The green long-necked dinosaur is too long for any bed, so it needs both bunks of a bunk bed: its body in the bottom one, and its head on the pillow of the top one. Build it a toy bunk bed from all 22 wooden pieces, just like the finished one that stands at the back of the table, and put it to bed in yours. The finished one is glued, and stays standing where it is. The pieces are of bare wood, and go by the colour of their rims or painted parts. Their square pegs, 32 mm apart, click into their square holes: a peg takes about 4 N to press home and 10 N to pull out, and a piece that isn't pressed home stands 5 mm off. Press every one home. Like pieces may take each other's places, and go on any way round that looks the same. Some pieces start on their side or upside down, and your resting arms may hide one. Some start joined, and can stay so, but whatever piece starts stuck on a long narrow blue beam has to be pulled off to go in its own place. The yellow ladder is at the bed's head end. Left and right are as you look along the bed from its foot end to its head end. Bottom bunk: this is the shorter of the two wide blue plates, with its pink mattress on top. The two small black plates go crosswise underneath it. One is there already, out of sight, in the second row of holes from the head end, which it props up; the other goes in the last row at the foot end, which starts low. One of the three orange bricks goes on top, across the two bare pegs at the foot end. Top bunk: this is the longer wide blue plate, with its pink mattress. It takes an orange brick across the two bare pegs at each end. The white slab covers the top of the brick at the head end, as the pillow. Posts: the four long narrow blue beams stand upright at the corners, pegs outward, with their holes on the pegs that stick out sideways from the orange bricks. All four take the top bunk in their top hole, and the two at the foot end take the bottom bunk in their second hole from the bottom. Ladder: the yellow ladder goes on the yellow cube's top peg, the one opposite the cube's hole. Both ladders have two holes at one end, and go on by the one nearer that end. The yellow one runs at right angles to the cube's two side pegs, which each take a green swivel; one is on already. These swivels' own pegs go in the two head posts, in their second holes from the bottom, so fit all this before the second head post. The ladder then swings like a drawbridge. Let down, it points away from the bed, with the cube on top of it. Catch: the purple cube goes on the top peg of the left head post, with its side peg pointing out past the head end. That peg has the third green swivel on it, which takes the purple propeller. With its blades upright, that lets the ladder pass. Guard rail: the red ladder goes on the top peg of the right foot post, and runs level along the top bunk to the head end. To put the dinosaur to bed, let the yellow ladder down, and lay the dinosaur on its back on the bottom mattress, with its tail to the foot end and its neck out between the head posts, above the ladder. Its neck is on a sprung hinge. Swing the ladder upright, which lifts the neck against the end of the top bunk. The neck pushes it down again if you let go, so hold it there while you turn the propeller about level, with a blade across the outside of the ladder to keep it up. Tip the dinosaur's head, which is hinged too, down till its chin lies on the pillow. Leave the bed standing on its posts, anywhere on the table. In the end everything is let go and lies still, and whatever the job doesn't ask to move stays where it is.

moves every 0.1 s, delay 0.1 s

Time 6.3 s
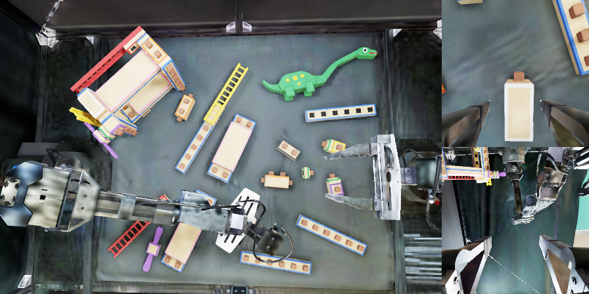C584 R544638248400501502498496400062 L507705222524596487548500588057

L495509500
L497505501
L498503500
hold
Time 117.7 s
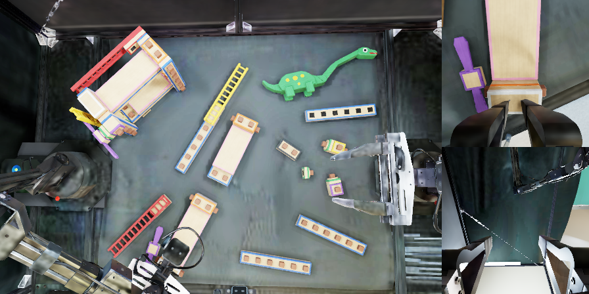C584 R542623247402480500500499400060 L456697188501600501414500550012

L493513505502499504500
L493513505502499504500
L493513505502499504500
L494512505502499503500
L494512505502499503500
L493513505502499503500
L493513505502499504500
L493513505502499504500
R494514503498501492495 L495506503502499503500
R488526507496502485495 L497499502501499502500
R485533509495503480500 L498493500500499501500
R486533510494503480500 L499488499499499500500
R489533510494503480500 L501481499499500499500
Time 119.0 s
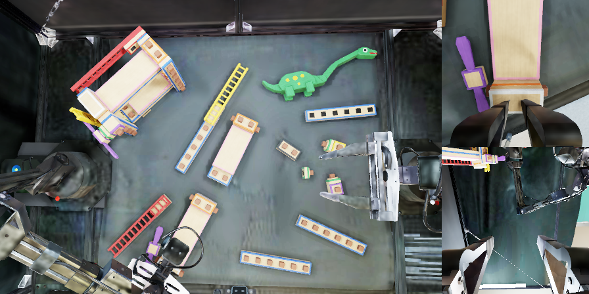C584 R538634249400501503497494400056 L455696188499600502414498550012

R492533510494504480500 L503475498500500499500
R495533510494504480500 L502479499
R496532509493504480500 L502486498
R499531509493504481500 L503491498
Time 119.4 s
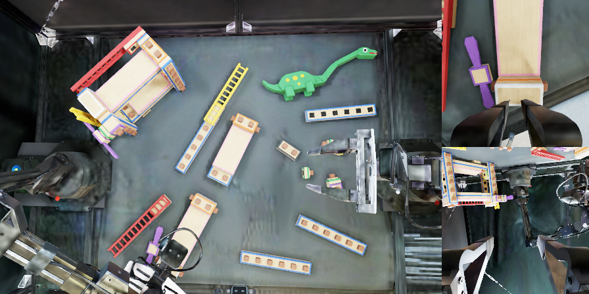C584 R536647253404527506490489401056 L455692188498600503414497551012

R501530509493504481500 L503493498
R503530508492504481500 L503493498
R504528507492505481500 L502493498
R506527506492505481500 L502495498
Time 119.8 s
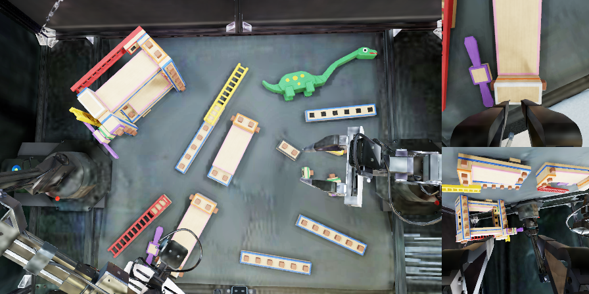C584 R537659256414551508482484403056 L456691188499600503414498551012

R507526506493505481500 L501497499
R509524506493505481500
R509523506493506481500
R510521505494506481500
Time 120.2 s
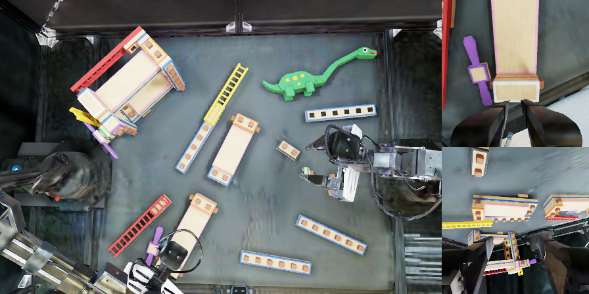C584 R540669257430571508472482406056 L456690188500600502414498551012

R510520505494505481500
R510518505494505481500
R510518505494506481500
R508516505494507481500
